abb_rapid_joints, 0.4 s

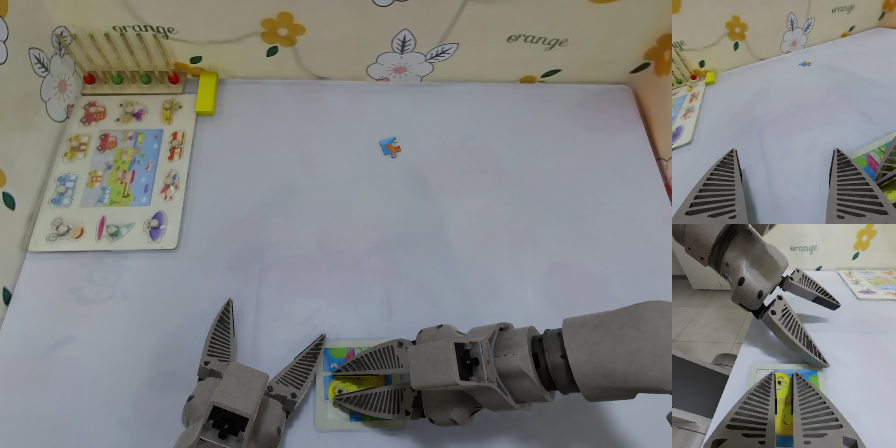R joints -26 -56 -68 -96 29 -5 59, 269 -10 19, -14 75 -64, 98 18 0, 21. L joints 96 7 25 -141 6 63 15, 328 93 28, 81 -6 -59, -19 -97 -17, 119. Base. Camera 227 -5 591, 42 6 -91, 13 -99 0
T_ROB_R: MoveAbsJ [-26.3,-55.9,-68.1,-95.5,28.7,-5.5,59.3], vmax, fine, tool0;
T_ROB_R: g_MoveTo 21.0;
T_ROB_L: MoveAbsJ [95.5,6.8,24.9,-141.0,6.0,62.8,14.8], vmax, fine, tool0;
T_ROB_L: g_MoveTo 119.1;
Set_base [0.0,0.0,0.0];

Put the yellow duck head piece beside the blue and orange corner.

T_ROB_R: MoveAbsJ [-25.8,-56.5,-68.1,-97.0,28.8,-6.8,59.3], vmax, fine, tool0;
T_ROB_R: g_MoveTo 18.2;
T_ROB_L: MoveAbsJ [95.3,6.7,25.0,-140.8,6.1,63.9,14.7], vmax, fine, tool0;
Set_base [-0.1,-0.1,0.0];
